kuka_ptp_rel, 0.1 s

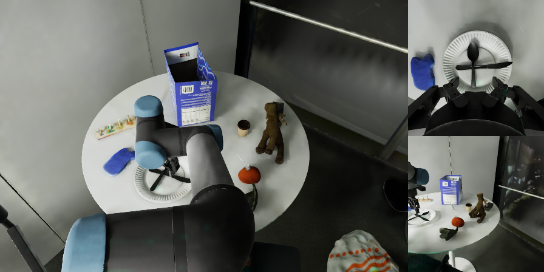R joints -163 -98 127 -118 -90 34, 327 238 71, 0 0 -100, -30 -95 0, 85. Camera -202 -4 870, 66 11 -75, 17 -99 0

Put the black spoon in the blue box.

PTP_REL {A1 -0.11, A2 -0.02, A3 -0.01, A4 0.03, A5 0.00, A6 -0.11}
GRIP(85.0)
